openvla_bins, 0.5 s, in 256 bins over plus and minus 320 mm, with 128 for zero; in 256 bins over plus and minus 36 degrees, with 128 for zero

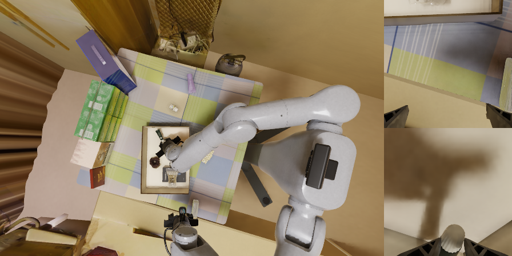R -154 71 1071, -43 -24 87, -75 63 -20, 15. L -59 399 918, -17 1 99, 99 3 17, 53. Camera 1134, 0 -7 -100

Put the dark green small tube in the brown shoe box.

127 128 138 128 127 128 0 128 128 128 128 128 128 165
